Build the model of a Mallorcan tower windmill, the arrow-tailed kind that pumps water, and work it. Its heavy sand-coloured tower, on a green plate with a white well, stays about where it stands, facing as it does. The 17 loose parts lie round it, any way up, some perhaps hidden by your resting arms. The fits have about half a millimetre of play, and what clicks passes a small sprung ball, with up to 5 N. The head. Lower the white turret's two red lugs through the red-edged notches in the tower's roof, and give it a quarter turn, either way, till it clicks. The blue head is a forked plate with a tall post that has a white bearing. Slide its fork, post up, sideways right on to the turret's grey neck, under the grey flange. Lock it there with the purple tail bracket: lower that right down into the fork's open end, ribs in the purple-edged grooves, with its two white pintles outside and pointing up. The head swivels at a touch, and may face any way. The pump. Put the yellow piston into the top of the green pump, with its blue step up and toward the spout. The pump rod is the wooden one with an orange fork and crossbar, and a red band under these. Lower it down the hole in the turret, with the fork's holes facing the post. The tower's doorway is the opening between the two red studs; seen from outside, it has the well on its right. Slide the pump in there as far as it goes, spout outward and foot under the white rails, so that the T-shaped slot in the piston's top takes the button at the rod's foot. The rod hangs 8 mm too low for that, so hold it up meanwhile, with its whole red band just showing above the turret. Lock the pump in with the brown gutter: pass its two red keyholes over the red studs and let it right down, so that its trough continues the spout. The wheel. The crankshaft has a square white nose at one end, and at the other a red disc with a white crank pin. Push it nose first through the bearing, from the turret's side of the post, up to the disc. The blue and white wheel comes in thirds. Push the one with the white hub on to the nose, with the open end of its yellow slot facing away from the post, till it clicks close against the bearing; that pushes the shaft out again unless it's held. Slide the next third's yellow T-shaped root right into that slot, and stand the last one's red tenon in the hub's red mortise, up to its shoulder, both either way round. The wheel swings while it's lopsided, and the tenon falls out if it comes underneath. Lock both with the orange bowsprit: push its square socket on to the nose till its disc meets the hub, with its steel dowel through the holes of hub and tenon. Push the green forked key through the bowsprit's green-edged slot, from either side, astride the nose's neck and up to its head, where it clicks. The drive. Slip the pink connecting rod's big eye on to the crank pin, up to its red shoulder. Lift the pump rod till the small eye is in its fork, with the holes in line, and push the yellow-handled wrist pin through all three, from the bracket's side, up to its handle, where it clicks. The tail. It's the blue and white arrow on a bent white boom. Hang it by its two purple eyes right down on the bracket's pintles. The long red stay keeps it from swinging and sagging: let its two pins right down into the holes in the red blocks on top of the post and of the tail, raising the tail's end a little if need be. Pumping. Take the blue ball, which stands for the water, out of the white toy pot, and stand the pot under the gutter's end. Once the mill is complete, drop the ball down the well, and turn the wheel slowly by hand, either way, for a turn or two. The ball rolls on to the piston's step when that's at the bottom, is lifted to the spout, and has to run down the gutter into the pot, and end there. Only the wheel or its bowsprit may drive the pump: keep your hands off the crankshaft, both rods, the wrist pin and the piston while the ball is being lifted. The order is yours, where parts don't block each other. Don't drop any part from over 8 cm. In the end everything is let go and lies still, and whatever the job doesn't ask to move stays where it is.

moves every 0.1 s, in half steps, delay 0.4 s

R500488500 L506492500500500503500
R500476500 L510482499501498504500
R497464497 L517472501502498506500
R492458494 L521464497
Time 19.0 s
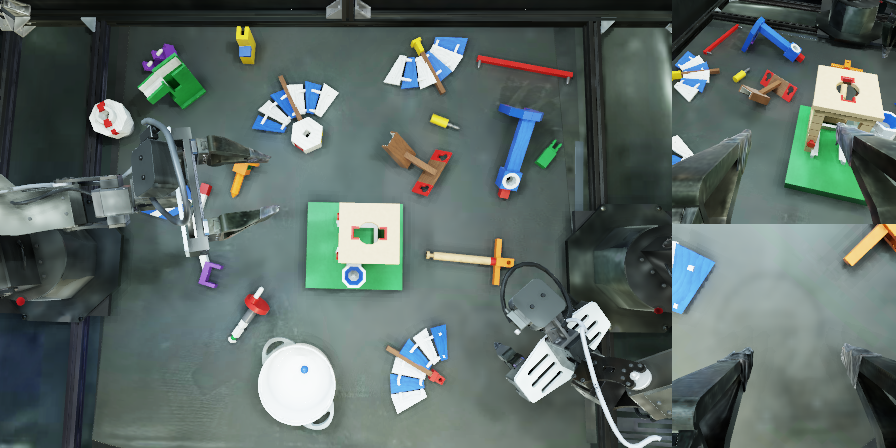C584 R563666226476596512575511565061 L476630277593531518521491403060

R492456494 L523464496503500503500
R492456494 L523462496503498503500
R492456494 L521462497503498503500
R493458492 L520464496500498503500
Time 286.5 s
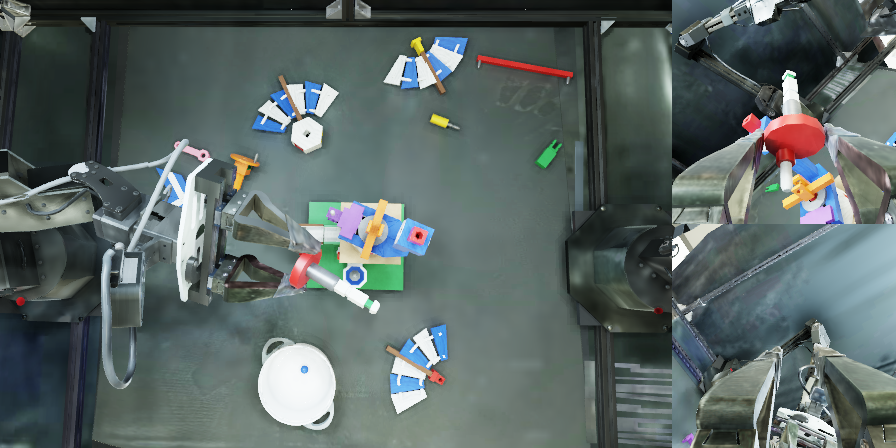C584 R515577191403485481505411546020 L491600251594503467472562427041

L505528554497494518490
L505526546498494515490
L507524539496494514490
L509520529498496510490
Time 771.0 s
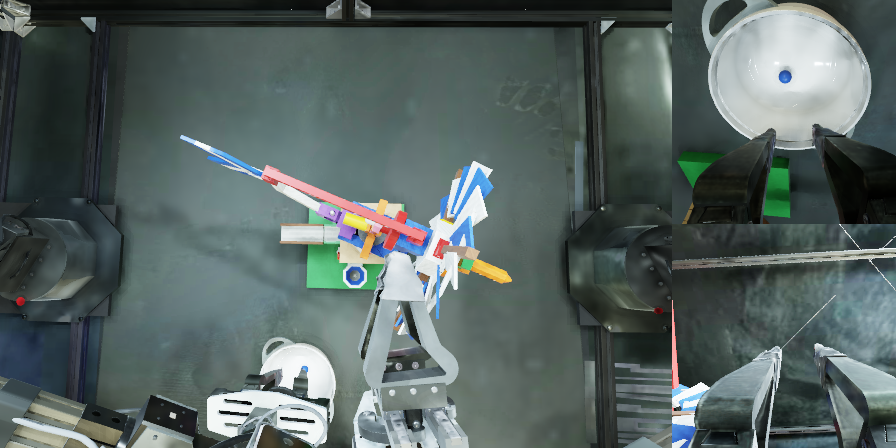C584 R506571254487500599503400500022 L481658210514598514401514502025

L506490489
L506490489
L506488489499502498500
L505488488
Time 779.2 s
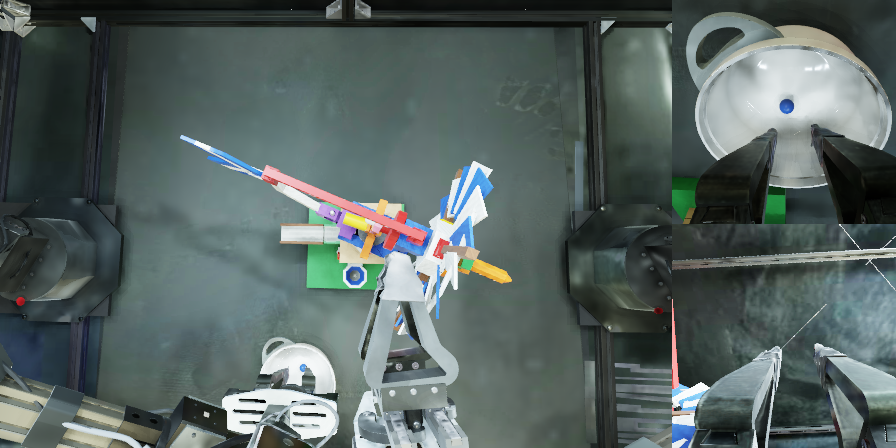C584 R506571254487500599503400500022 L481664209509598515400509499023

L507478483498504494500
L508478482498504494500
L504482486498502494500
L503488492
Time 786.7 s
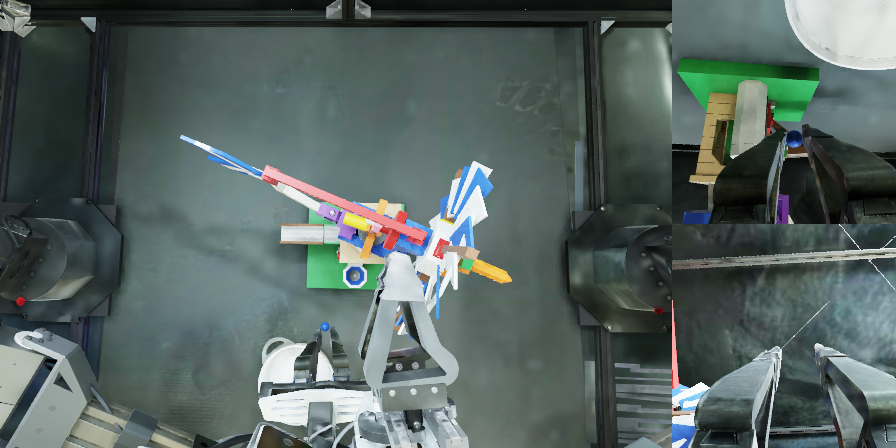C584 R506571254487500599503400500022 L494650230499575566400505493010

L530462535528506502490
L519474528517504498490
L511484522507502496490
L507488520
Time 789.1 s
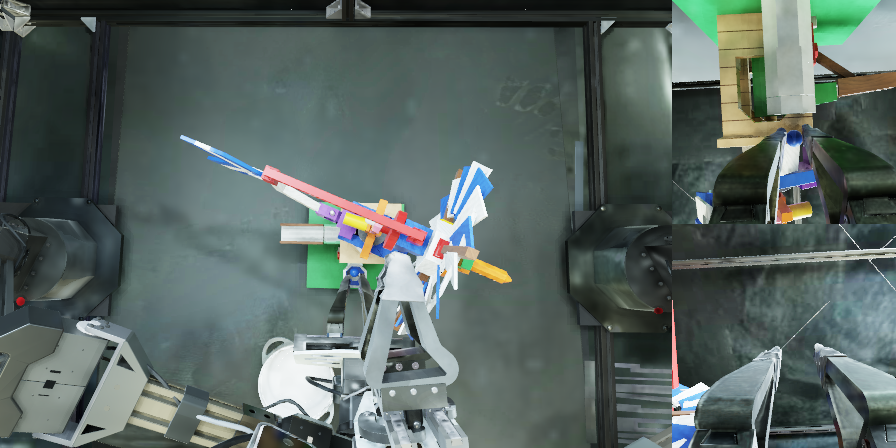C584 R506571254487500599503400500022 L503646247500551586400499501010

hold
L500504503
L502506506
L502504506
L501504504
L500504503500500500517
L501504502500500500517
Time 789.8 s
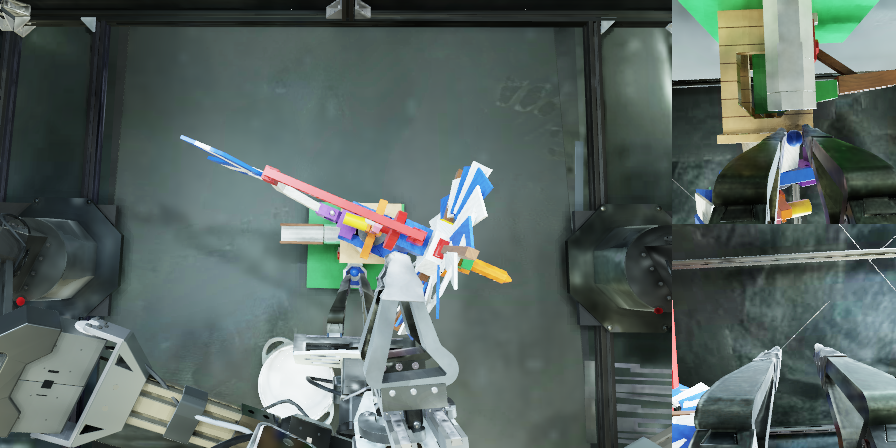C584 R506571254487500599503400500022 L503645248501551586400500501010

L501506502500500500513
L501504502
L498504501
L498504501
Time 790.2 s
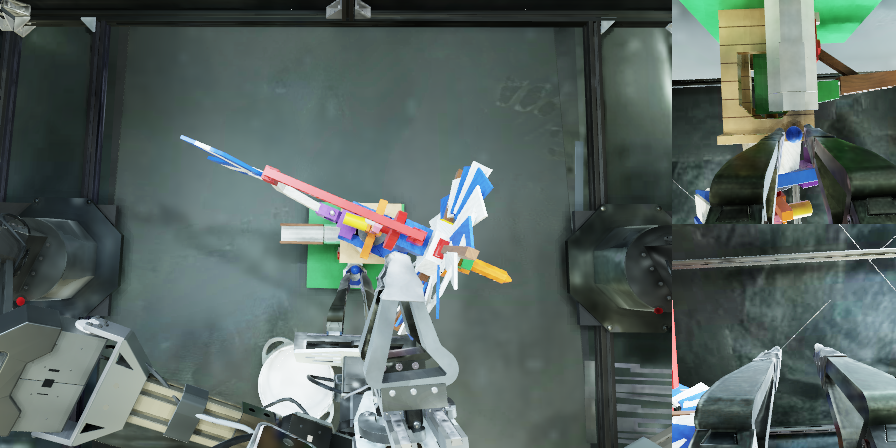C584 R506571254487500599503400500022 L503645248501551586400500501019

hold
L501496492
L498492483
L501484470
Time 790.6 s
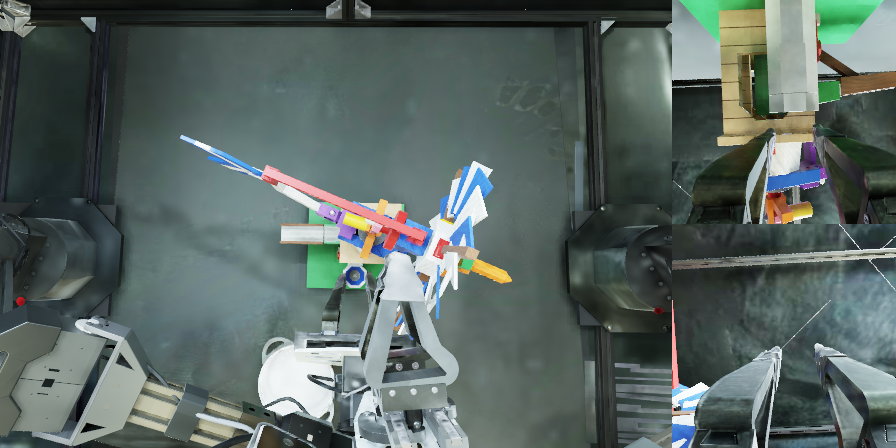C584 R506571254487500599503400500022 L503646248501551586400500501026

L501480459
L502484456
L501498465
L501494462
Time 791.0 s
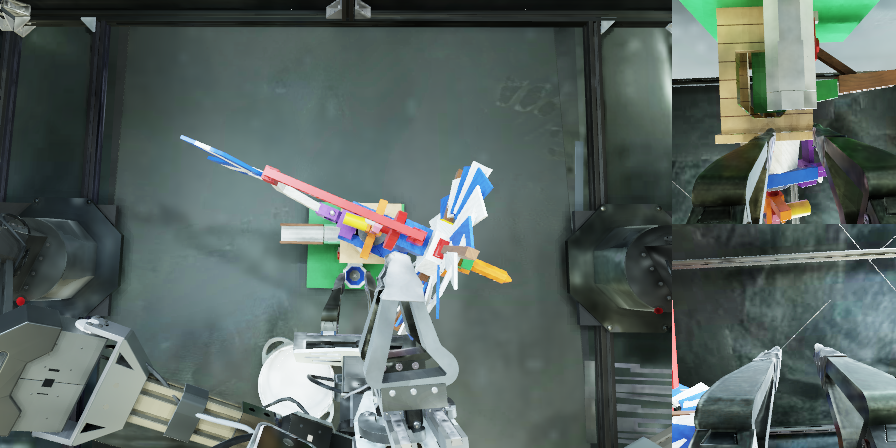C584 R506571254487500599503400500022 L503644248500550586400501499026

L501488452
L500492460
L501500470
L502508485
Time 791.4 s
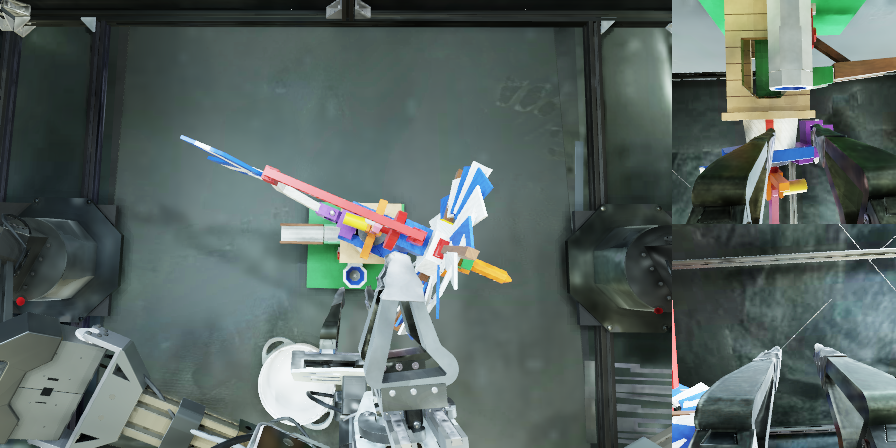C584 R506571254487500599503400500022 L503640243500550586400501500026

L503510492
L502508493
L502506493
L502506493
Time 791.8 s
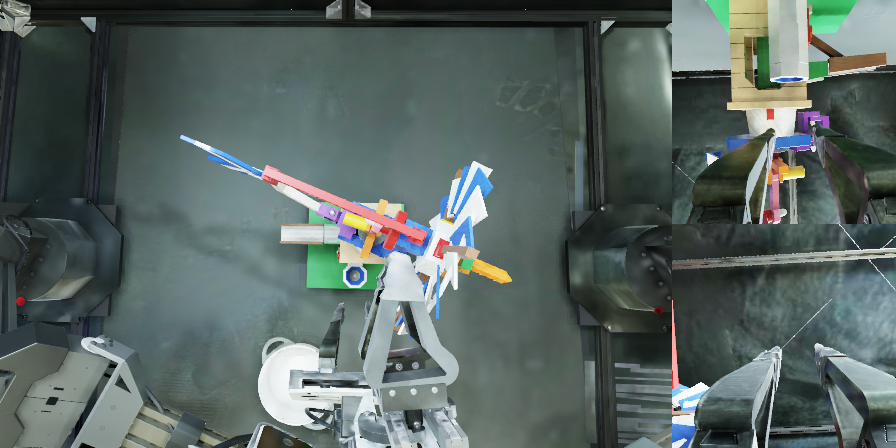C584 R506571254487500599503400500022 L503638239501551586400501500026

L499504493
L500502494
hold
hold
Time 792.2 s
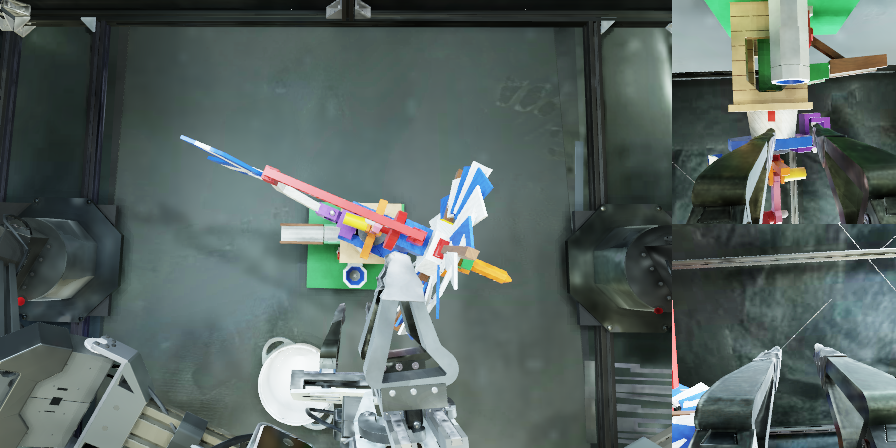C584 R506571254487500599503400500022 L503639238500550586400501500026

hold
hold
L493510471489502502500
L488520444479504503500
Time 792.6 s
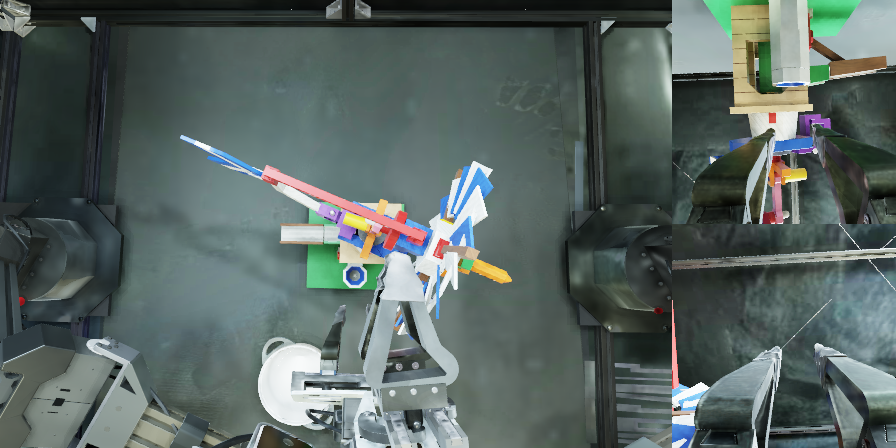C584 R506571254487500599503400500022 L503639238501550586400501500026

L486524430474506501500
L484524421472506501500
L484524421470504499500
L486522430473502500500
L487524427472504501500
L487526427472504501500
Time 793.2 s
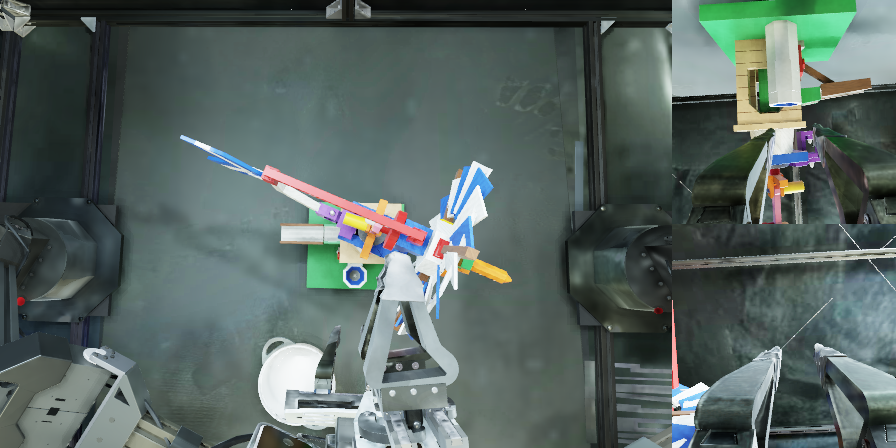C584 R506571254487500599503400500022 L501643227502562579400498504026

L486524430473504500500
L491516453482502500500
L493514461483502499500
L495514464484500500500
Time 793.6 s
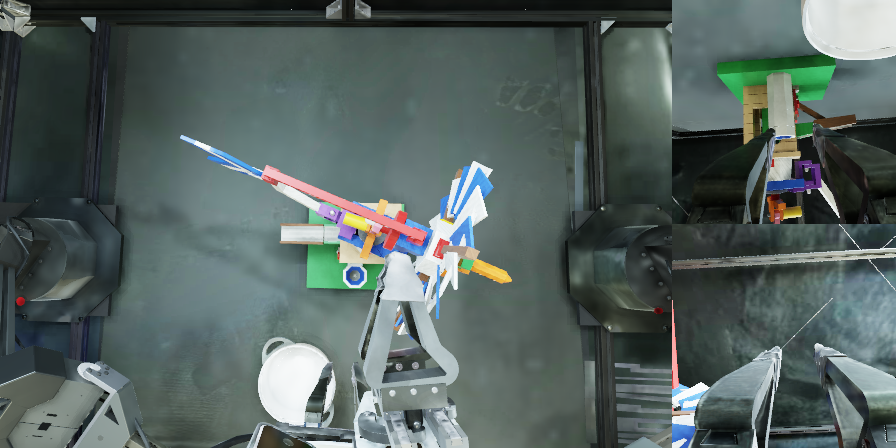C584 R506571254487500599503400500022 L498647214503574567400498507026

L495510467486500499500
L495508470487500498500
L495508473489500499500
L495506476492500499500
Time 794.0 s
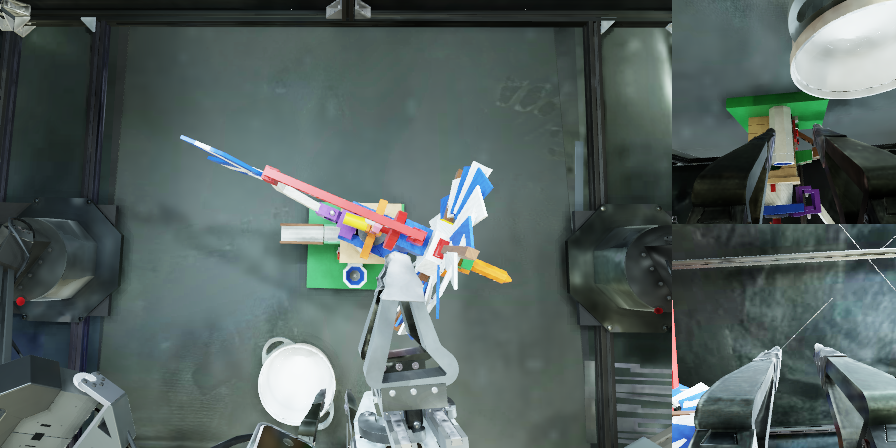C584 R506571254487500599503400500022 L497650206504581559400499509026

L497504481492500499500
L497506481492500499500
L497506481492500499500
L498504483493500498500
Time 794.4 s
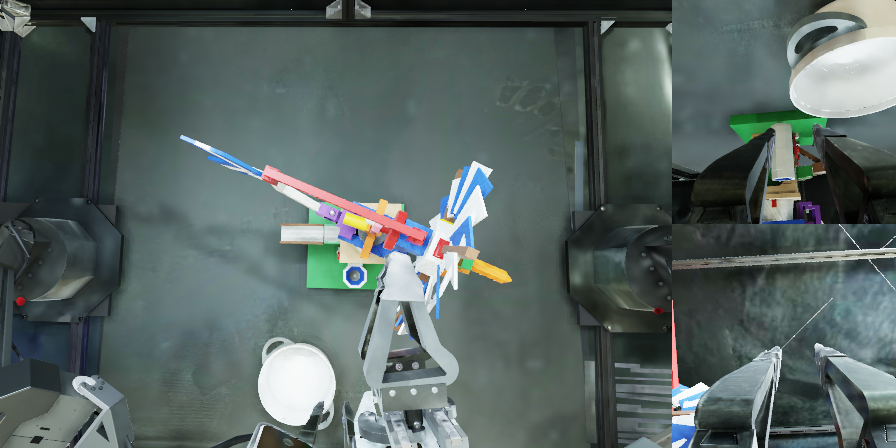C584 R506571254487500599503400500022 L496651201504584554400499509026

L498500489
L499500493
hold
hold
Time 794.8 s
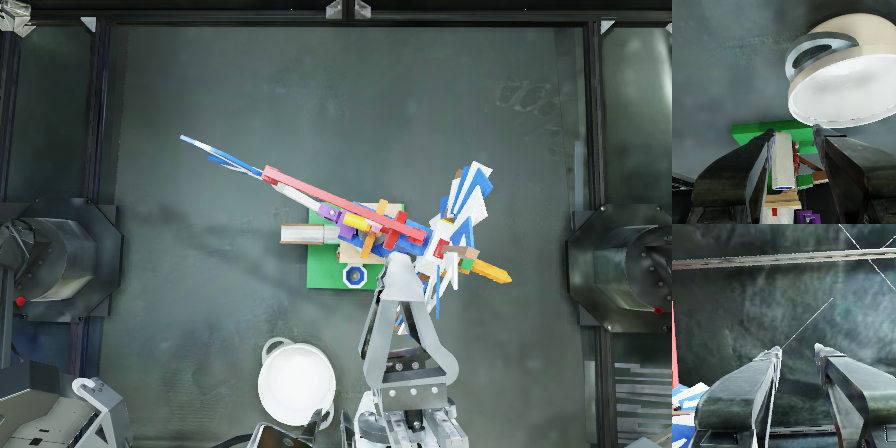C584 R506571254487500599503400500022 L495653199504586551400499510026

hold
L502516509
L503528519500496500500
L500534521
L503522521
L503518521
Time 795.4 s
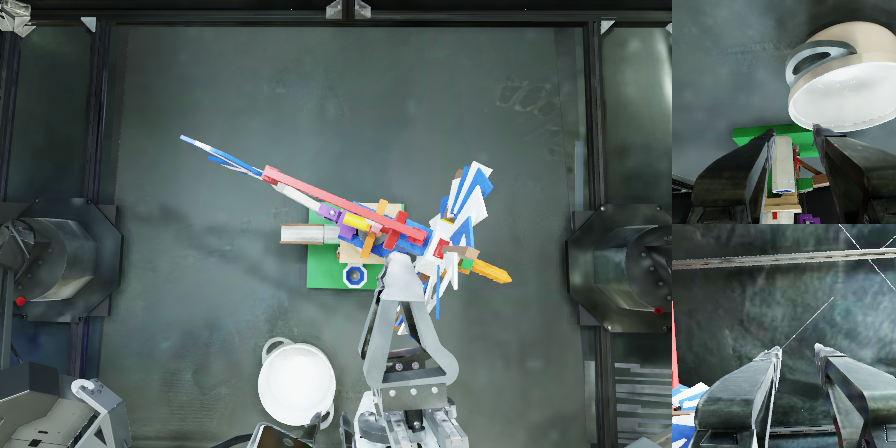C584 R506571254487500599503400500022 L495654198505586550400500510026

L501516520
L501514520
L501510520
L503508519
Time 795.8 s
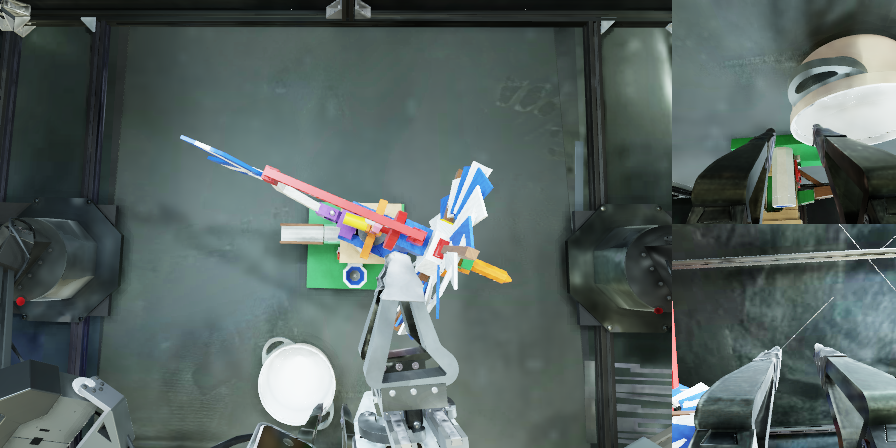C584 R506571254487500599503400500022 L495658199504586550400500509026

L503504516
L503502516
L502502517
L502496514
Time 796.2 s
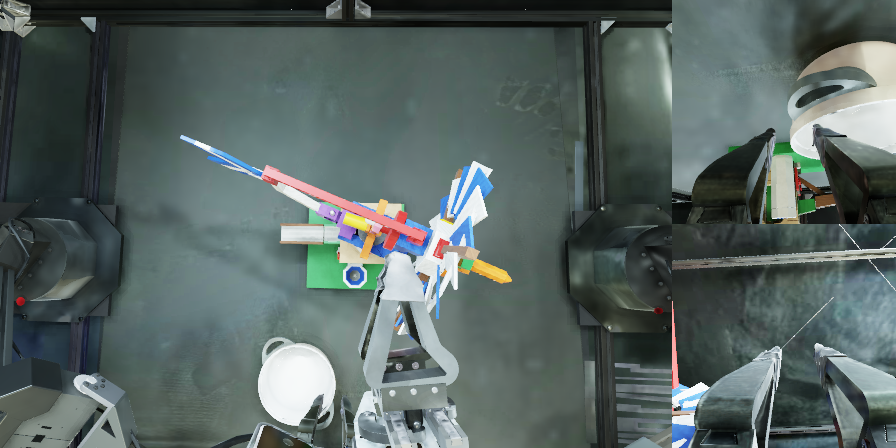C584 R506571254487500599503400500022 L495662201504586551400499510026

L502492511
L504488510
L504488510
L502486509499496498480
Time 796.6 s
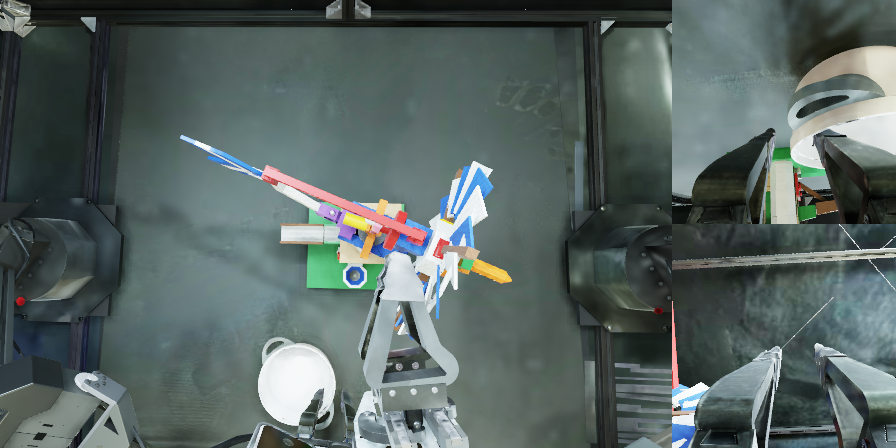C584 R506571254487500599503400500022 L496665203504586551400499509026

L502488509499496498480
L501490507499498498490
L501494504
hold
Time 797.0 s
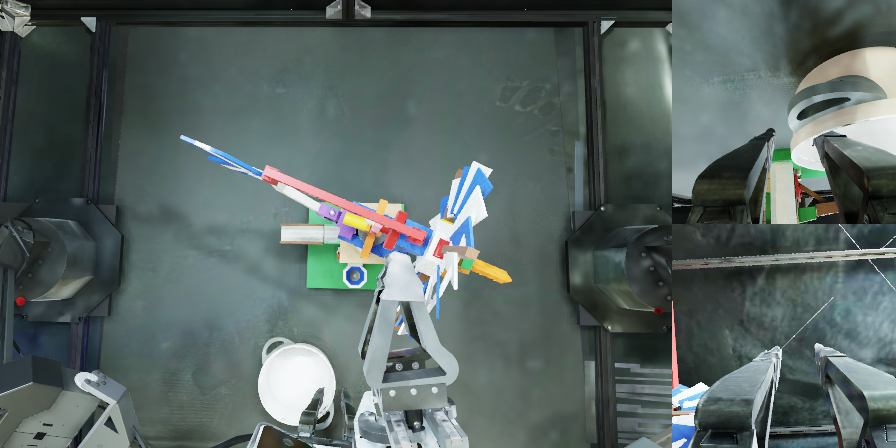C584 R506571254487500599503400500022 L496665203504586550400499509015

hold
L500498500499500498496
hold
hold
